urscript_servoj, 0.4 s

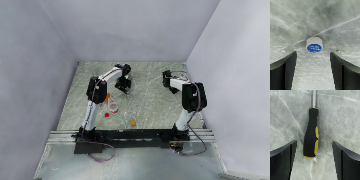R joints 7 107 64 -29 51 67, 381 -373 51, 29 -75 -60, -93 -36 0, 63. L joints -30 135 113 -70 0 -90, 379 51 34, 0 -1 -100, 87 -49 0, 59. Camera -124 8 855, 52 -3 -85, -2 -100 2
servoj([0.1204, 1.8674, 1.1127, -0.4976, 0.8830, 1.1627]) # right
rq_move(74) # right
servoj([-0.5279, 2.3479, 1.9750, -1.2134, 0.0022, -1.5737]) # left
rq_move(84) # left

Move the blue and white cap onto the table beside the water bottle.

servoj([0.1230, 1.8708, 1.1122, -0.5063, 0.8934, 1.1670]) # right
rq_move(78) # right
servoj([-0.5260, 2.3571, 1.9852, -1.2300, 0.0075, -1.5749]) # left
rq_move(86) # left
